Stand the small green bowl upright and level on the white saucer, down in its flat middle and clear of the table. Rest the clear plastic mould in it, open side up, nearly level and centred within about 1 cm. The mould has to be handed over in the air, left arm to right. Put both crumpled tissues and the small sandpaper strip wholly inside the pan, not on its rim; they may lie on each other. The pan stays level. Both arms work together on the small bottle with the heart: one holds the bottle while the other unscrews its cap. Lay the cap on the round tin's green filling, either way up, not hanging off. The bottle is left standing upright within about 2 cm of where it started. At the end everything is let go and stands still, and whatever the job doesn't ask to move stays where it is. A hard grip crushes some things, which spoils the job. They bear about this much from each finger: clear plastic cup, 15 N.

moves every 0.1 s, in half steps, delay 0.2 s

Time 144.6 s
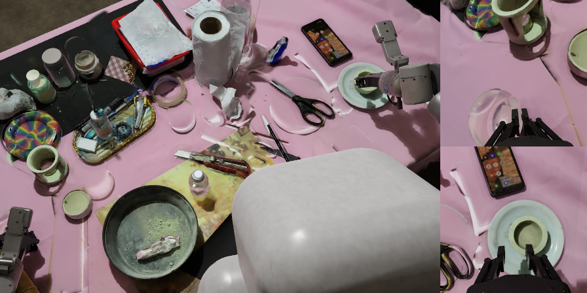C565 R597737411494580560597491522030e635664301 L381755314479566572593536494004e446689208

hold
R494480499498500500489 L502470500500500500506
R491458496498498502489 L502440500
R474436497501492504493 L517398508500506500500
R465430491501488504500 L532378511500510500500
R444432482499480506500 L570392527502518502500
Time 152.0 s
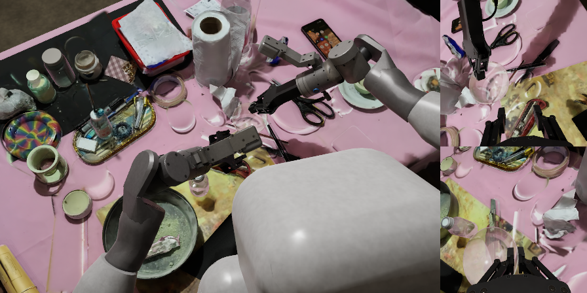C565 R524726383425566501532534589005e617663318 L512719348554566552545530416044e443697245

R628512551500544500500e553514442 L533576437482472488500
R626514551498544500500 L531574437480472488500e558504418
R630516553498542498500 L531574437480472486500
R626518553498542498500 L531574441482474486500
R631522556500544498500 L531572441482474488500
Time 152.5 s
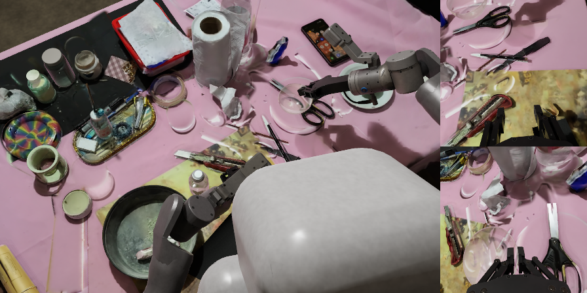C565 R555728397432567530563534570005e630664306 L519737335547568556567513427044e457699226

R630524553500542500500e510514473 L522556453486478491500
R630526553498540500500e502518480 L518542463489484492500
R626528553498540500500 L508524481495492497500
R624528554498540500500 L502510492
R613526548500536500500
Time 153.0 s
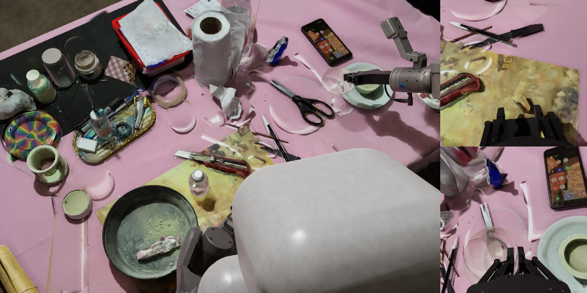C565 R588733411447567552584534542005e633666301 L525749325543570556579501438044e469697214

R601522545500530500500 Le485502505
R573516533500522498500 Le485502505
R550510525500516498500
R520506512500508500500
R507502506
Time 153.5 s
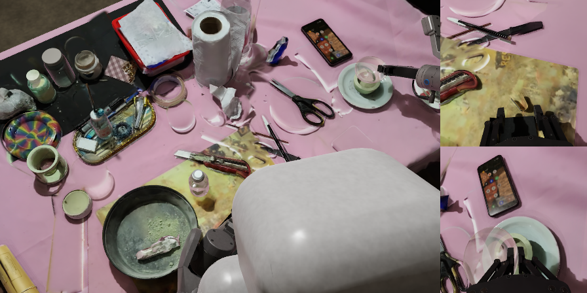C565 R610739421462568563592533520005e631667303 L524749325543571556579501438044e468697214

hold
hold
hold
hold
hold
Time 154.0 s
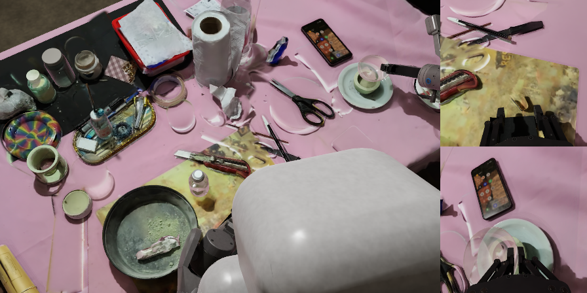C565 R610739421462568563592534519005e629667304 L524749325543571556579501439044e468697214

R502520502502500502500
R502540502503500507500
R498546498
R500536498
R500516500
R498506498
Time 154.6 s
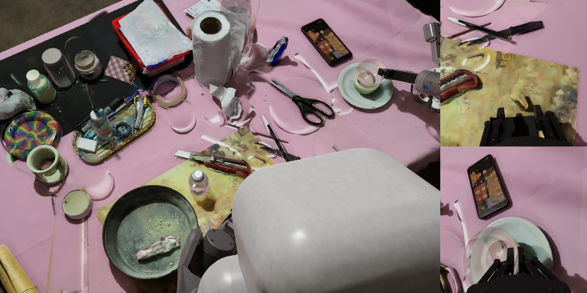C565 R611746422460566564591536520005e626669307 L524749325543571556579501439044e468697214

R498500500500498500514
R498502500500498500511
R500500500500500500507
hold
hold
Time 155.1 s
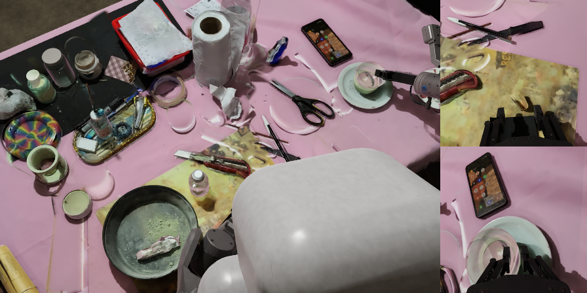C565 R611747422460566564591536520016e625669307 L524749325543571556579501439044e468697214

hold
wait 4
R510476500 L511516508
R520450502 L521530519
R519426496 L522532521
R510418484 L518526520
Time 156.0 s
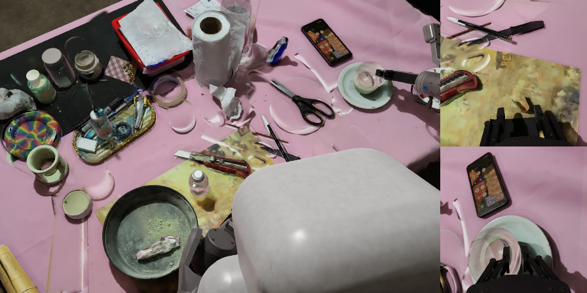C565 R613742422460566564591536520016e628668305 L526752327543571556579501439044e468698215

R502434478 L510516512
R498452479 L505506503e487504512
R495480487 Le484502507
R497494495
hold
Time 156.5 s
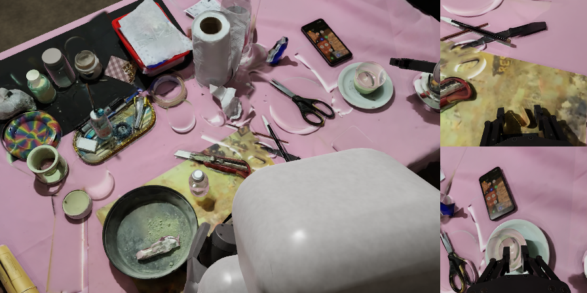C565 R614728418460566564591536520016e637663299 L528755329543571556579501439044e470699219

hold
hold
hold
L500500500500500500460
L500500500500500500460
L500500500500500500468
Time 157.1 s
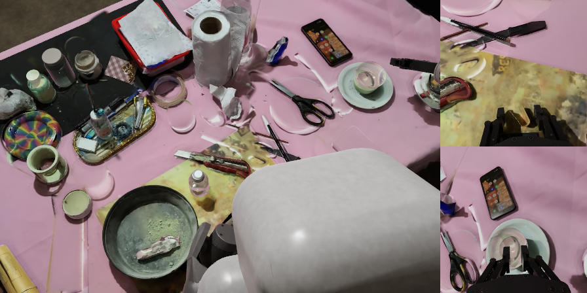C565 R614728418460566564591536520016e637663298 L528756329543571556579501439031e469699219

L500500500500500500475
L500500500500500500476
L500500500500500500476
R471502494501492496540 L494474501
R444504486504486493540 L488450500
R402508478504476491540 L467418501
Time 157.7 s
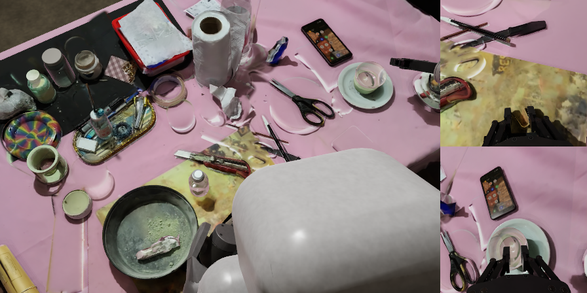C565 R612728417460566563591535521027e637663298 L528755329543571556579501439024e467699219

R380514469504470489527 L447404497
R362512467505466487515 L413420498502504498490
R358512467505466487506 L389446495502506498490
R355508468507466487500e469530514 L362480496501504504490
R357508468507466487500e461532519 L365496492
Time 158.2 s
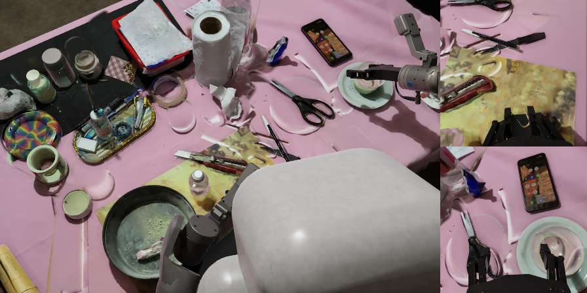C565 R583731411452568555586523545072e634666299 L512736328546570554577499436024e457696217

R355506468506466489500 L361506490501504504490
R355508468507466487500 L364508488502504502490
R356508466505466487500 L360512487500504502490
R356506466505466487500 L360512487497504504490
R359506469507466487500 L373528490
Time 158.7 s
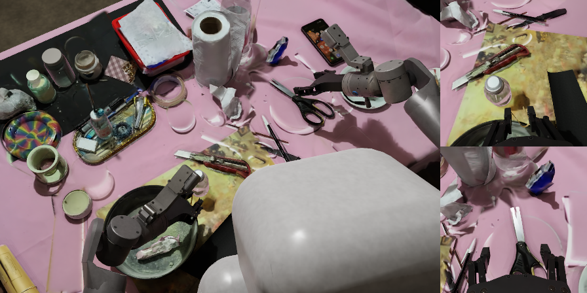C565 R544734402446573543569509572072e622672307 L477736325549570553573500432024e439687212

R359506469507466487500e424514541 L391544492500502502490
R379520481504472489500e421514537 L439566489
R395530493503480495500 L473580494
R434536505501490496500 L500566498
R457536510 L502548498
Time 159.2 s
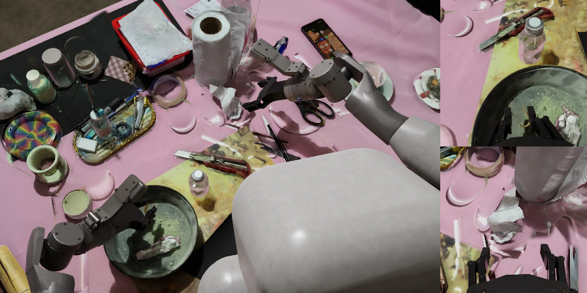C565 R516738397444576534551500586072e608675315 L459748324549570552572501431024e433683211

R483522511 L502522500500500500514
R495508503 L502508500500500500511
R504500503 L502500502500500500509
R504500503
hold
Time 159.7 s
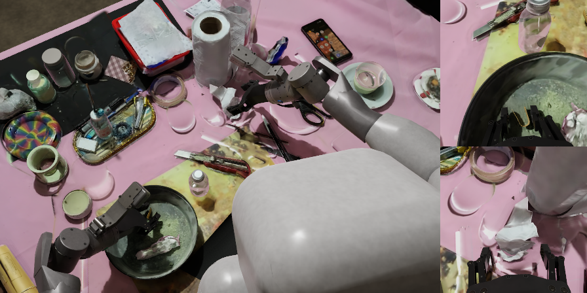C565 R510742398444576533550500587072e599676318 L459754324549571551572501431034e435684213

hold
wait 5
R488518510 L500470500
R476536519 L500440500
R468540516 L482404498499502504512
R472536515 L465388493497502505512
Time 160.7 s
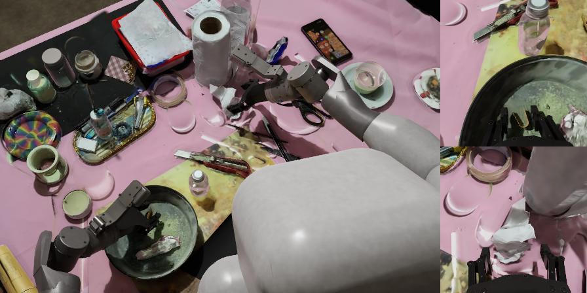C565 R509746400444576533550499587072e596675319 L459749324549571551572500431034e432682212

R484520507 L415410488491500512508
R494506501 L377444483486500520500
L359462481483500521500
L361464479482500519500
L377468483484498517500e437418520
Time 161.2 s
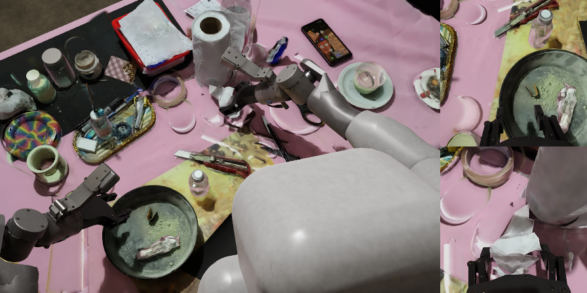C565 R505750402444576533550500587072e589675320 L438730320541580543571500430045e422671213

L395470486487498516500e443414517
L422482484487500514500
L443488488492500509500
L473494494
L490498498e489478504
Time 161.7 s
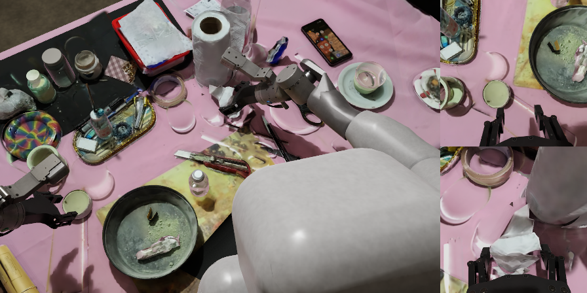C565 R505750402444576532550500587072e589675320 L414724317531589534572501431045e410657216

Le491480502
hold
hold
hold
hold
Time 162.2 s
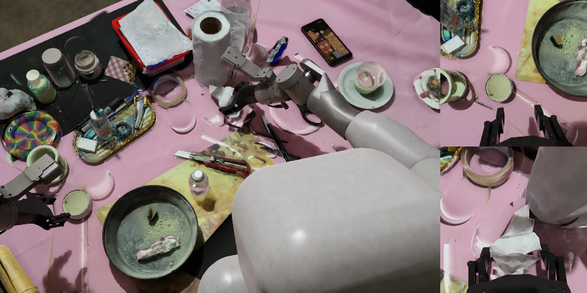C565 R505750402444576533550500587072e589675320 L414724316531589534572501431045e409654217

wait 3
R500500500500500500460
R500500500500500500460
R500500500500500500460
R500500500500500500460
R500500500500500500468
R502500500500500500476
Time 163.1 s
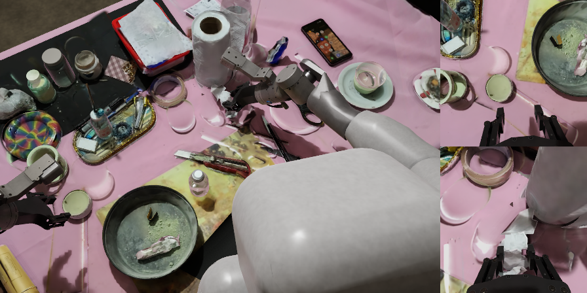C565 R505750402444576533550500587025e589675320 L414724316531589534572501431045e409654217

R502500500500500500476
R500500500500500500476
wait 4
R497470493
R493442486500496500490
R478404469502490502490
R469382453502484502490
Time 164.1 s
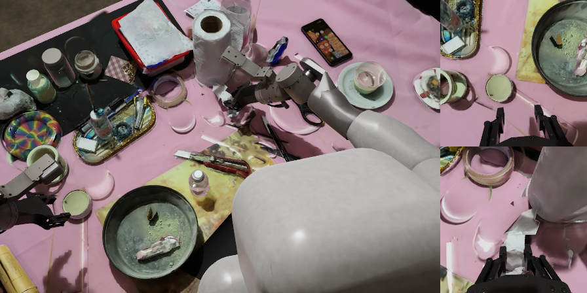C565 R505746400445577532549500587025e592674320 L414724316531589534572501431045e409654217

R449396420502472502490
R438422397502462502490
R432462376502452500490
R432484376502450500490
R431498371500450500490e478500506
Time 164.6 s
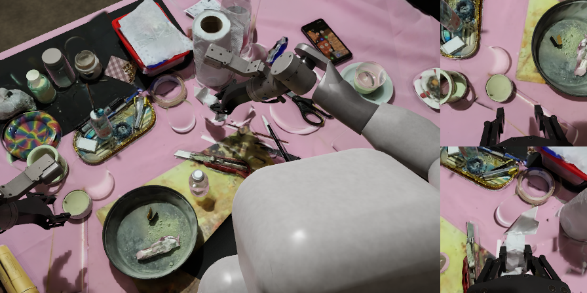C565 R493725379437576516525500597025e598671322 L414724316531589534572501431045e409654217

R429498369500448500490e466504505
R426498366500448500490
R429498369500450500490
R429500369500450500490
R429504369500450500490
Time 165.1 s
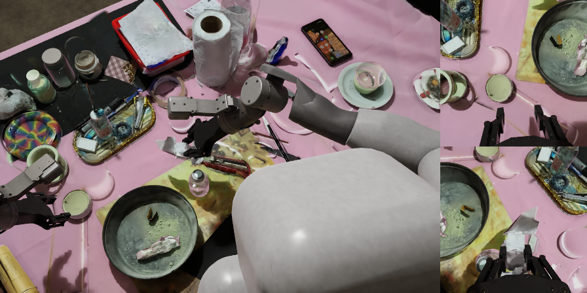C565 R474725343438577485476500597025e588670324 L414724316531589534572501431045e409654217

R434530382500458500490
R442554394500464500490
R469582434500480500490
R488596469498492500490e468538467
R502584492
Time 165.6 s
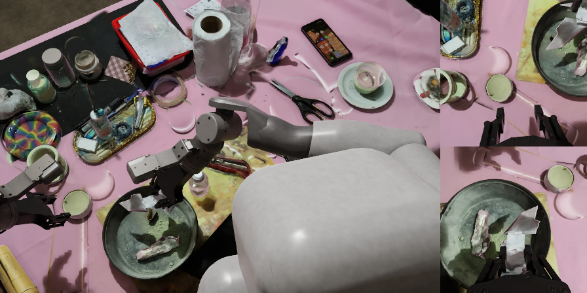C565 R461737320444576468448498586024e575671323 L414724316531589534572501431045e409654217

R500558490
R498526498500500500516
R502512498500500498516
R500504498500500500514
hold
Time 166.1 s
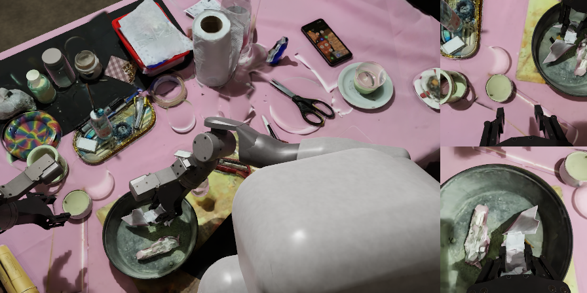C565 R461747319445577467448499586036e572676319 L414724316531589534572501431045e409654217

hold
hold
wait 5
R500472500
R500442500
R511404506500502502533
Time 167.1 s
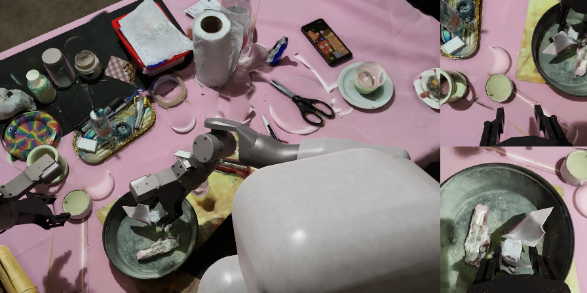C565 R461746319445577467448500586039e574675320 L414724316531589534572501431045e409654217

R522384511499502506533
R568418528497508516523
R608458541493514525506
R637492547489520524500
R634492544488518526500e645518432
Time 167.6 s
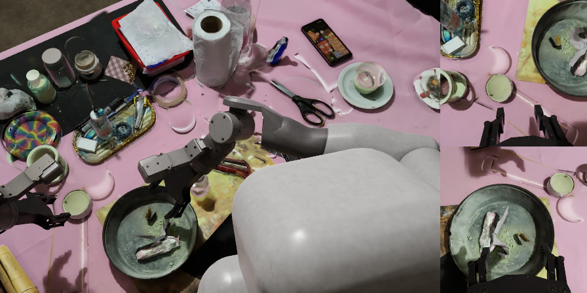C565 R476725325433567468455497589072e593673319 L414724316531589534572501431045e409654217

R627508549488520528500e620516423
R618524551486522530500
R588558557486524530500
R560586564486524530500
R517592548487518524500
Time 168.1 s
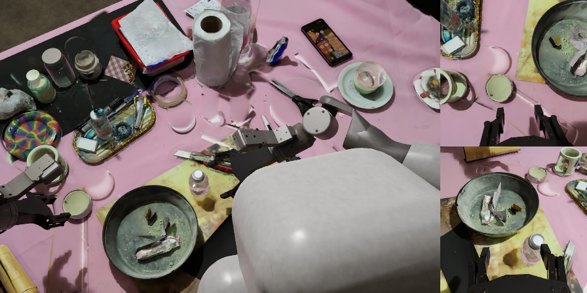C565 R501728337414544475470496595072e615677307 L414724316531589534572501431045e409654217

R486588536489514516500
R464556517494508509500
R464538505
R478514499
R492504500
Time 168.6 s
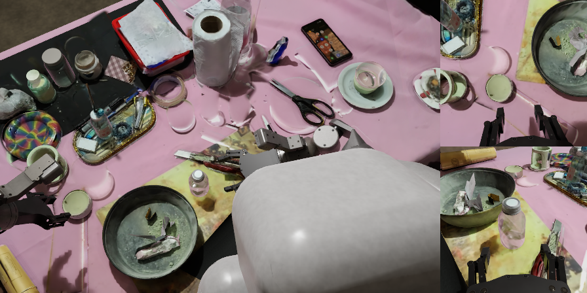C565 R499746344407531482481499598072e607685304 L414724316531589534572501431045e409654217

hold
hold
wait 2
R479506492
R457512483
R445514480
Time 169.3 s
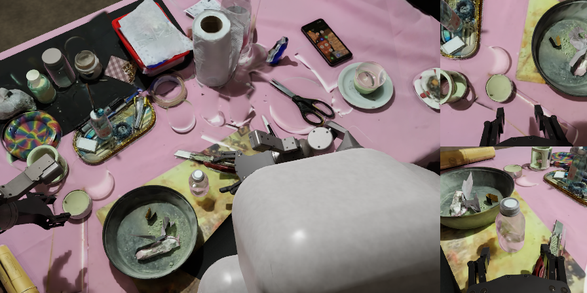C565 R497747344407531482481499598072e603686304 L414724316531589534572501431045e409654217

R448516485
R455516491
R459514491
R478508496
R492502498
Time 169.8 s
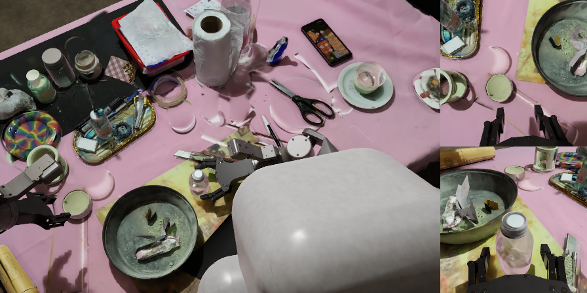C565 R484751340407531482481499598072e595688305 L414724316531589534572501431045e409654217

hold
hold
hold
hold
R502500500500500500460 L525500509500510500500
R502500500500498500460 L551502519500518500500
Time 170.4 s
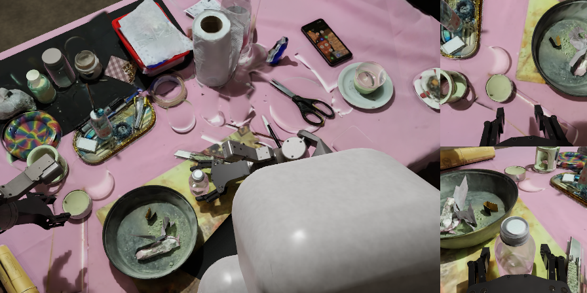C565 R483751340407531482481499598072e593688305 L414724316531589534572501431045e408653218

R500500500498498500460 L587502532500530500500
R500500500498500500460 L610502539500538500500e459434579
R500500500500500500460 L622500544500544502500e476490585
R500500498500500500460 L620502543499544504500
L645496559502548498500e523602599
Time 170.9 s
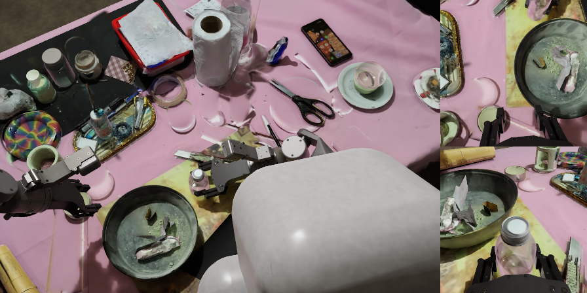C565 R483751340407531481480500598047e593688305 L436726323538590522550500413045e405653233

L658490567505550497500
L640490562505546497500
L628494555503542496500
L611496545500536498500e529516606
L594496540502530500500e523492597
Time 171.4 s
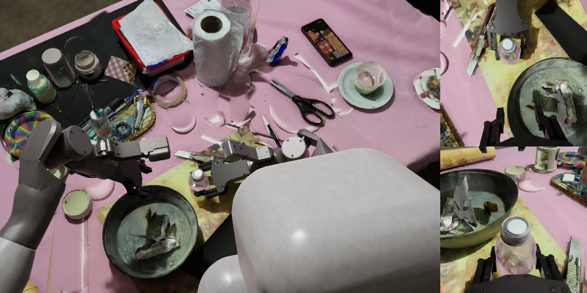C565 R483751340407531481480500598047e593688305 L468726334545589507515500401045e410666253

L563498529502522502500
L549498520500516500500
L524500513500508500500
L509498506e500490512
Le497490505
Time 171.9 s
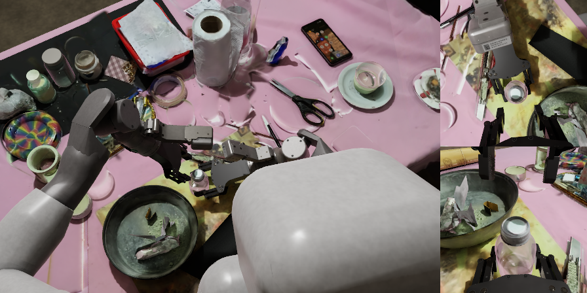C565 R483751340407531481480500598047e593688305 L483726340546589499497501400045e415667270

L497500504
L498500502
hold
L510516500
L520534500
L526546495
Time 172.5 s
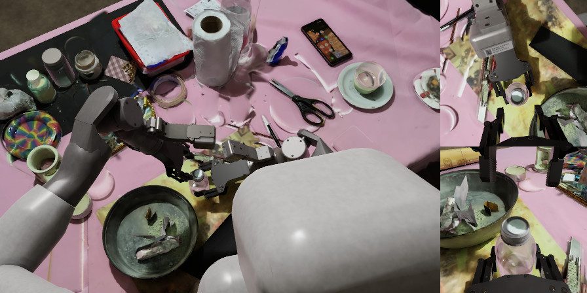C565 R483751340407531481480500598047e593688305 L484726341545589500497501400045e416666271

L520550494e502494511
L513544497e498486512
L502536498
L502518500500500500460
L504506499500500500460
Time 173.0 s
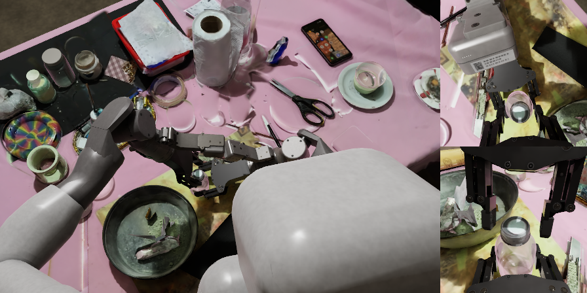C565 R483751340407531481480500598047e593688305 L488736341545589499497501400045e417667273

L502504498500500500467
L500502500500500500470
L500502500500500500470
L500502500500500500470
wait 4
L500502500500486500490
L500502502500474500490
L500502502500454500490
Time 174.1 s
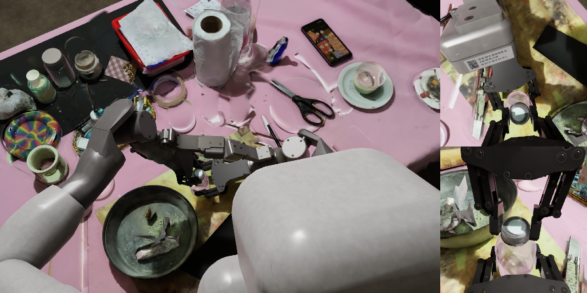C565 R483751340407531482481500598047e593688305 L488737341546589501501500400030e417668271

L500502502500440500490
L500500500502434500490
L498500500502430500490
L498500500500428500490
L498500500500428500490
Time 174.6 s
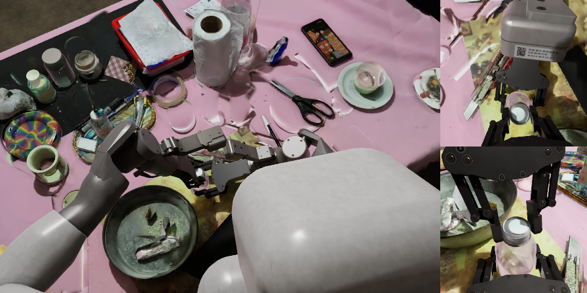C565 R483751341407531482481500598047e593688305 L488737341537589526557501418030e418675262

L498500500500428498490
L494500499500418502490e533536480
R496500497 L493500494497408504490
R497500493 L489498492495398503490e608590461
R496502491 L489490485493402503490e606584469
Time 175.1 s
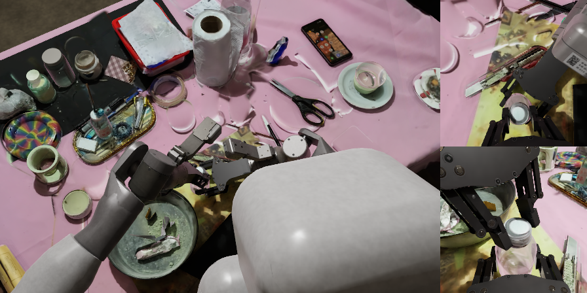C565 R484750342407531483482499598047e593688305 L489737344525588542585501448030e425684255

R496502489 L486484481491408502490e596568479
R495502487 L484470476491430502490e553534503
R495502487 L486458477491452502490e479476543
R500504492 L490468481493476503490
R503502505 L492482500
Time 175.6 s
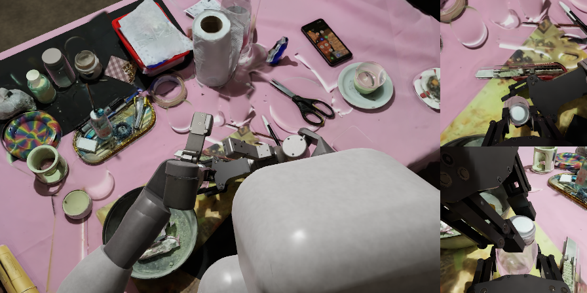C565 R483750340407531481479500598048e593688305 L488733342506589545599499489030e433691254

R503502507 L502494502
R503502507 L502496500
R503500507 L502496502
R503500507 L502496500
R501500504 L502496500
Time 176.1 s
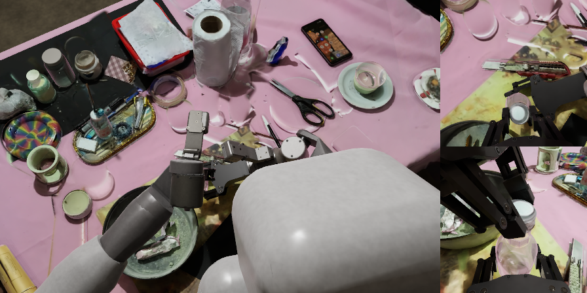C565 R483750340407531481480500598048e593688305 L487731342503589545600501491030e429687259

hold
hold
hold
hold
R502500500500500500526 L472502496500496500490
R500500500500500500526 L444504493500492500490
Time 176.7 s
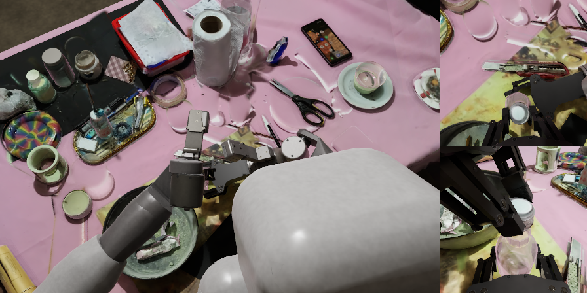C565 R483750340407531481480500598048e593688305 L487731342504589545600501490030e427685257

R500500500500500500523 L401510486500486500490e432448453
R496498499500500502506 L377512481500482500490e422432441
L355514480501480504490
R498496498 L358514477499480504490
R522490502 L354518474497478504490
